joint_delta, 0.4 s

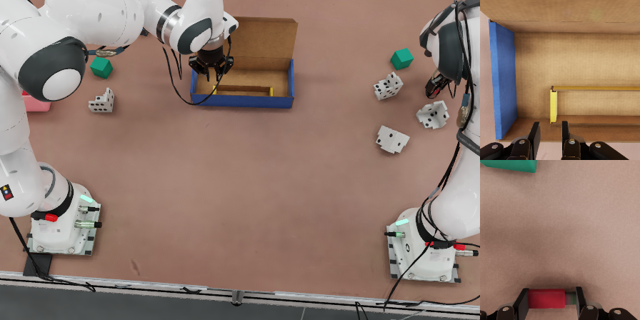R joints 31 34 -40 -129 43 147 -74, 511 -640 13, 0 0 -100, 54 -84 0, 52. L joints -59 20 15 -119 -10 137 -40, 427 124 119, -1 -2 -100, 6 -100 2, 26. Camera -302 3 1166, 39 1 -92, 7 -100 2

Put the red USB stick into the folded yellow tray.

R500500500500500500500460 L492471507506527469483500
